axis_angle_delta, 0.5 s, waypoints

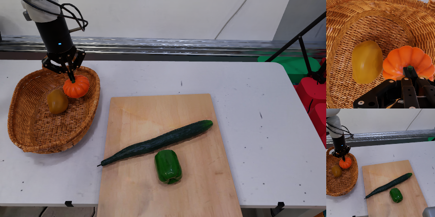R 505 339 114, -1 0 -100, 86 -51 -1, 6. Camera 149 -203 627, 57 31 -76, 49 -87 1

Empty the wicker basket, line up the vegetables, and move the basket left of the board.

position: -0.6 -1.9 4.1; rotation: -0.57 -0.73 -0.38 0.1; gripper: 0.0
